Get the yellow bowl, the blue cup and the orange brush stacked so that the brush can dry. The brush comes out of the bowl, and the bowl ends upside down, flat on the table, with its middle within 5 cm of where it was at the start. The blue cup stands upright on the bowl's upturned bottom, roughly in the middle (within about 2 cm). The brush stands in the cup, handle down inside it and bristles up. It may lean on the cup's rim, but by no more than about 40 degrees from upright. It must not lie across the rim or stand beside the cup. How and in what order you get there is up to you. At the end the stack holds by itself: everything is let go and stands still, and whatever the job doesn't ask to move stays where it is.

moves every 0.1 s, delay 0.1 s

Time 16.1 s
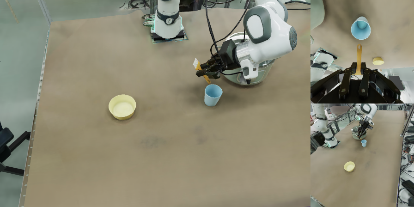C555 R546701429434570529465506406014e543594501

R512498487499503513490
R512498488498503512490
R511497488498502511490
R508497488498502510490
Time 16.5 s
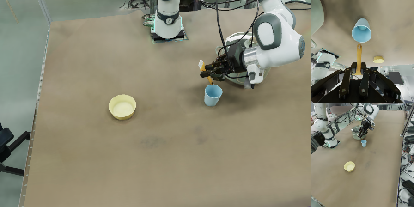C555 R550702429430564531464505407014e548600497

R507497488498502509490
R506498489498501508490
R506499489497501508490
R505499490497501507490
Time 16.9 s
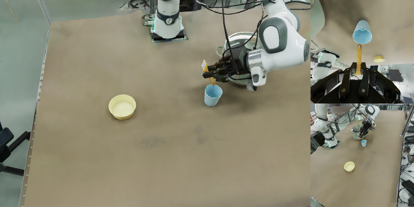C555 R552703429428562532463505407014e551602496

R503497490497501507490
R501496490497501506490
R500495489497501506490
R499494490497501506490
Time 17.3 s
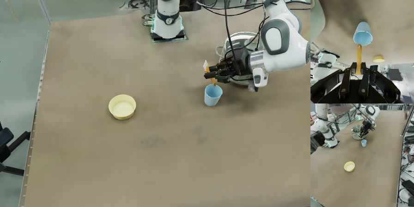C555 R554704429427561532463504407014e552604495

R499494490497501506490
R499495490497501506490
R499495490497501506490
R499495490497501506490
R499495490497501506490
R499495490497501506490
R500497491498501504490
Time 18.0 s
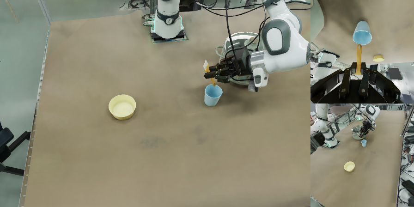C555 R554703429426559532463503407014e552604494

R500499493498501502490
R500499495
R499499497
R499498498
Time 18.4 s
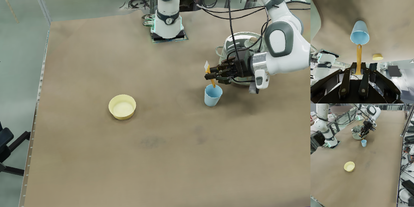C555 R554703427424558531462500407014e553606493

R498498498
R498499499
R498499499
hold
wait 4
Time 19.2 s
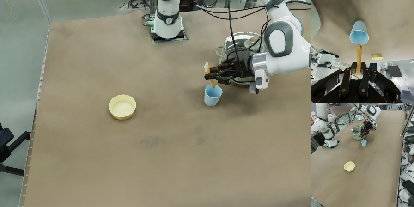C555 R554703427425558531462500407014e553606493

hold
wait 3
R500509500
R500519500
R500531500
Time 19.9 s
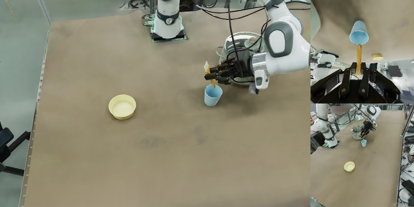C555 R554703427425558531462500408014e553607492

R500540500
R501542499
R501539499
R501533499
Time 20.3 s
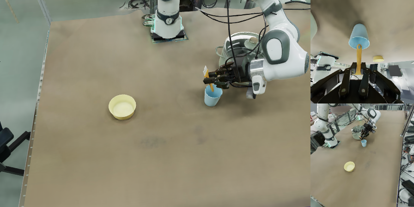C555 R554711427424557532462500408014e554610490

R501527498
R501519498
R501517498
R501516498
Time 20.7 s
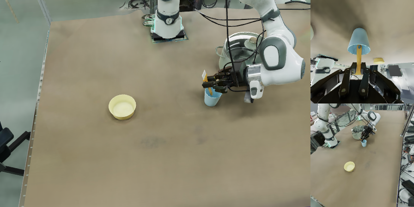C555 R554717427424556532462500408014e556613489

R501518498
R501519498
R501518499
R501517499
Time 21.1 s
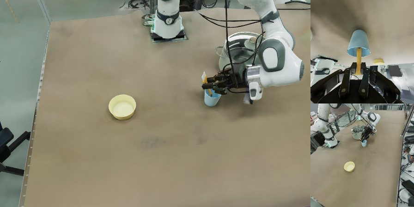C555 R554719427424557532462500408014e556613488

R501514499
R501512498
R501510498
R501509498
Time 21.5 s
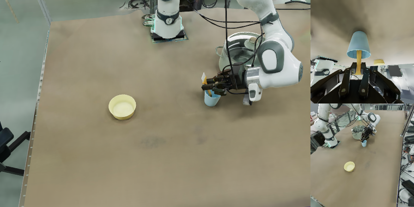C555 R553721427424556532462500408014e556614488

R502509498
R502509498
R501508499
R500507500
R500507500
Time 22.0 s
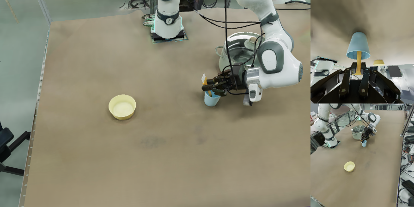C555 R554722427424557531462500408014e556614488

R500505501
R500504501
R500504501
R500504501
R500504501
R500504501
R500503502
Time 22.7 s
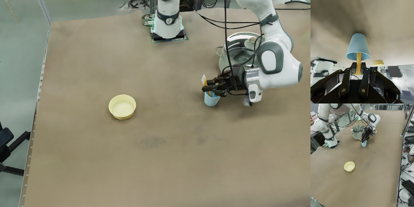C555 R554723427424558531462500407014e556615487

R500502502
hold
hold
hold
R500500501500500500540
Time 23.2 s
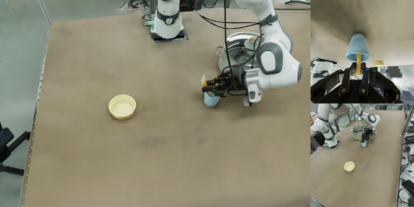C555 R554723427424558531462500407014e556615487

R500500501500500500540
R500500501500500500540
R500500501500500500535
R500500501500500500528
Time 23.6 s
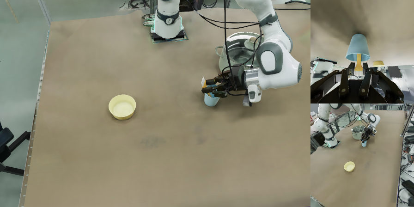C555 R554724427424558531462500407030e556615487

R500499501500500500522
R500499501500500500516
R500499501500500500510
hold
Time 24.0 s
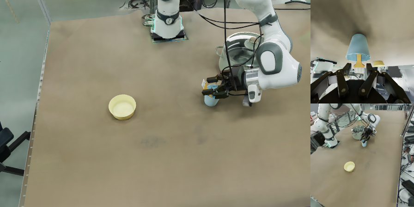C555 R554724427424558531462500407054e556615487

hold
hold
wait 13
R503490497500501500500
R506480494500502500500
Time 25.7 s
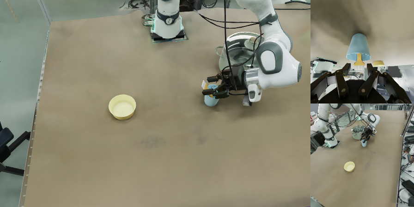C555 R554723427424558531462500407056e556614488

R499467488499505502477
R491456484498508503477
R477461482498509504479
R467470482499510504485
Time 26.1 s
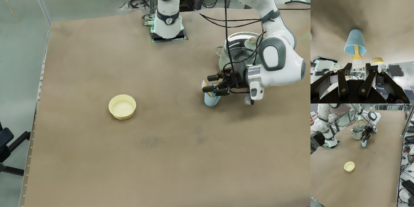C555 R553715424425558532459496409044e555613488

R460479484500510504492
R456488485500510504500
R454493486500510504500
R455495487499510504500
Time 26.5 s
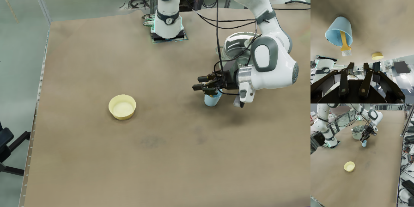C555 R541709419427557537450492414032e551611487

R455499487499509504500
R455502487499509504500
R454505487498509505500
R454510487497508505500
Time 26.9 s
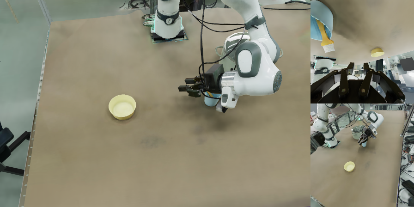C555 R527708417429556543442489419032e546611484

R453513486497508505500
R453515486497508505500
R453516487497508505500
R452518487497508505500
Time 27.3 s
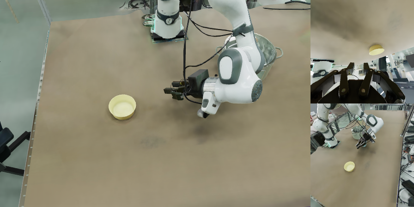C555 R513711415432555549435485426032e542613481

R453518487497507505500
R454520488498507505500
R456521489498507505500
R461521489498507505500
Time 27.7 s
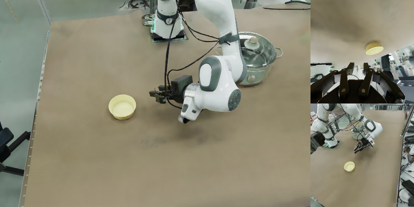C555 R500714414435555552429481432032e538615478

R469518489498505505500
R475517490498504504500
R481516491499503504500
R484515492499503503500
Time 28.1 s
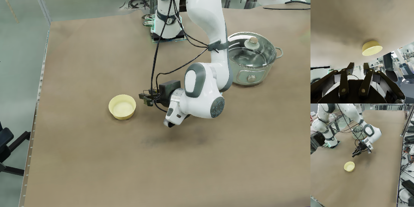C555 R489720415437554556425477438032e534618475

R486514492499502503500
R488513492499502502500
R490511492
R491511493
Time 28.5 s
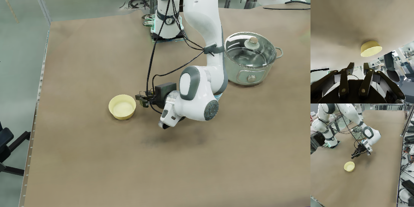C555 R485722415437553557424474440032e533620474

R492511494
R492512495500501501500
R493511495
R494510495
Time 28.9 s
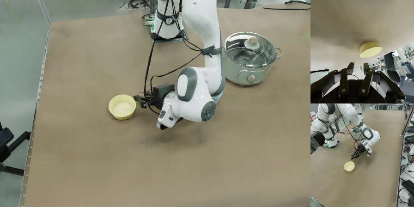C555 R484724415438553557424474441032e533620474

R496508495
R497507494
R497506494
R497506494
R497506494
R497506494
R497506494
R498506494
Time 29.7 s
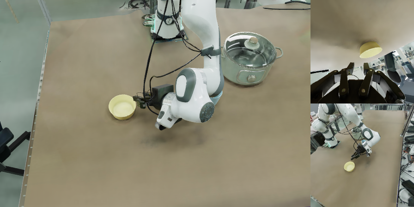C555 R483725415438553557423474441032e532621473

R498505495
R500503496
R501500498
R501498499
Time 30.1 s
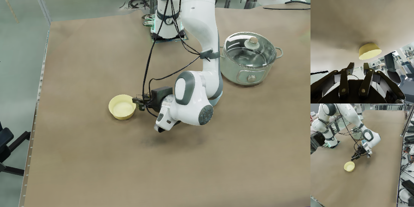C555 R482727414437553557424473441032e532623472

R501497500
R501497501
R501497501
R501497501
R501497501
R501497502
R501498502
R501498502
R496504507
R490511512
R485517517
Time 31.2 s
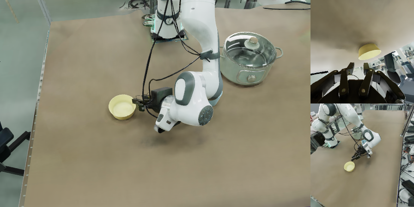C555 R482727414438553557423473442032e532623472

R483519519
R484517519
R487513516
R489509514
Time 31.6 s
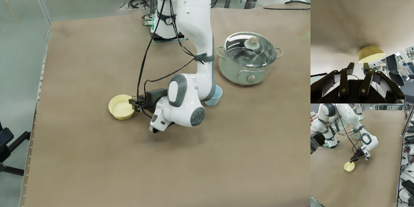C555 R478733417439553559422474442032e530624471

R492504510
R492501509
R492500509
R491501509
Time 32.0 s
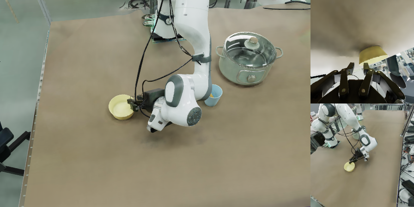C555 R476736419439553559422474442032e530624471

R491501510
R491500510
R492499509
R493497508
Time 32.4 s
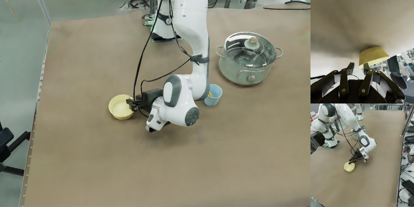C555 R474738421439553559422474442032e529624471

R495496507
R495495506
R496494505
R496494505
R496494505
R496494505
R496494505
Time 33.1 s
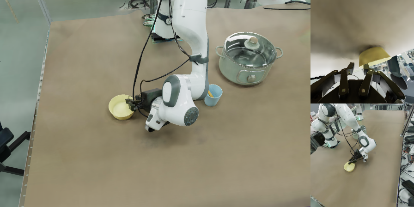C555 R474738421439553559422474442032e529624471

R497494505
R499494504
R500495503
R501497501
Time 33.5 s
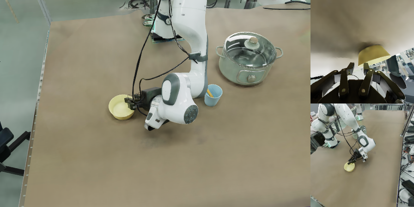C555 R473737423438553558423474441032e529622472

hold
hold
R501501499
R501502499
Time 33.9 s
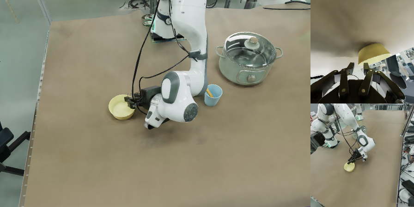C555 R473736423438553557423474441032e529621473

R501501499
R501501499
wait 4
R500501499501500501468
R500501499501500501468
R499501499501500501470
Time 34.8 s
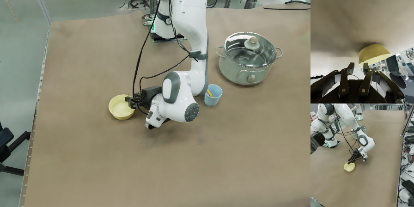C555 R473736423438553557424474441027e529621473

R499501499501500501477
R499501499501500501483
R499501499501501501490
hold
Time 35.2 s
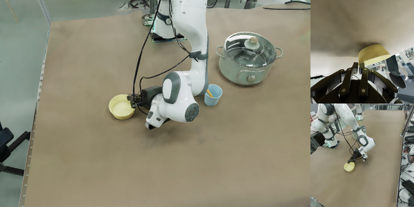C555 R473736423437553557424474441003e529621473

hold
hold
hold
hold
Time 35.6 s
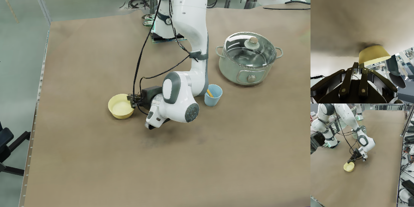C555 R473737423437552557424473441002e529621472

hold
hold
hold
R497492496498501501499
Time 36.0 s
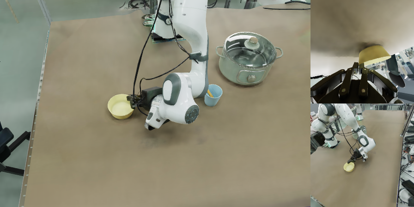C555 R472737423437551558424473441002e529622472

R493483493497501504499
R483474484493503511499
R475468477491504517499
R470465473489504522499
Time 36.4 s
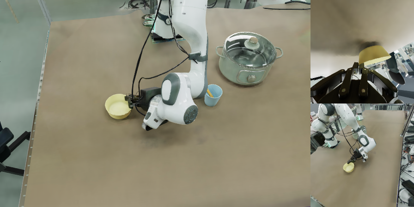C555 R470733420435550557424466444002e529623472

R469467472489504524499
R479477480477512530499
R488487487465520536499
R496493494455526540499
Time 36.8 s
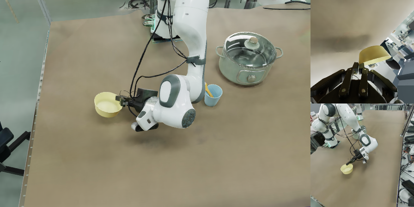C555 R461725413429543555431439460002e531626470

R500496498450529540499
R502498501448530540499
R501499501446530540499
R500501500446530539499
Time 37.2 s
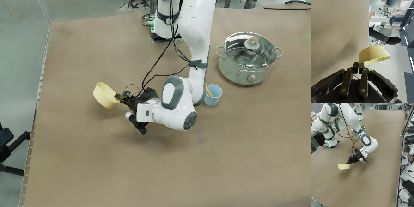C555 R461723412427540555463409516002e536629470

R500503499445530539499
R499504499445529539499
R498504499445529539499
R498504499445529539499
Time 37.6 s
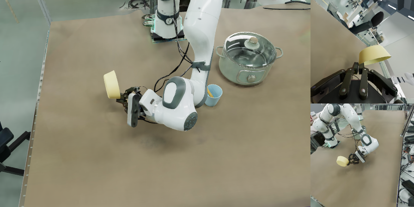C555 R461722412427539556507423563002e540632470

R498504500445529539499
R497504500445529539499
R497504501445529539499
R487509492458521532499
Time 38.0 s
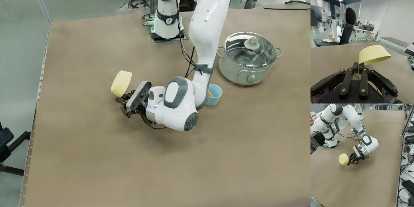C555 R462722411427540556557490582002e546636471

R477513484471512525499
R477513484484506515499
R475514482488503513499
R476513481488503512499
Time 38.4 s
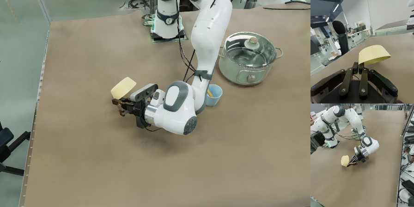C555 R458723408424535554564530571002e548643470

R481511485491502508499
R482512486492502507499
R483512488492502507499
R483512489492502507499e492529494
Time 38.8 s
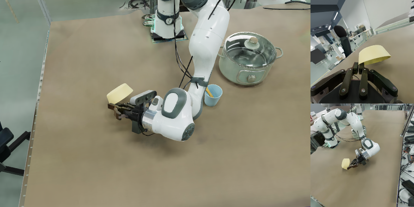C555 R454726405421531552561542567002e547650468

R485510492494502505499e494526496
R487510493496502504499
R490509495497501503499
R492510496498501502499
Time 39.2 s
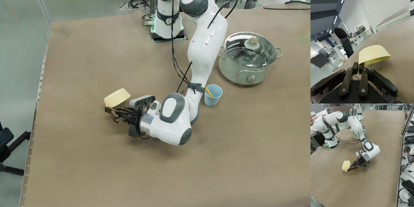C555 R451728401419528551558552563002e546657467

R492510498
R492509500
R492507501499503499499
R492505502499503498499e493507498
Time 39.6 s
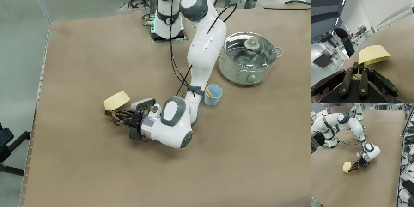C555 R451731400417526550555554563002e545661467

R493503503499503498499e494505498
R494504503499503497499
R495504503500502497499
R495504504500502497499
